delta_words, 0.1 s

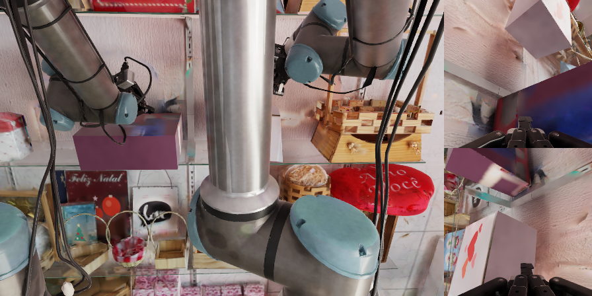R 131 189 923, -33 67 66, 0 -70 71, 0. L -225 265 959, 56 56 61, 8 70 -71, 1. Camera 421, 1 38 93, 100 -1 0

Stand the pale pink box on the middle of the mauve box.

R right 21 down 2 near 4 tipaway 2 open 1 L right 22 down 1 near 1 tipaway 1 cw 1 tipleft 1 close 1
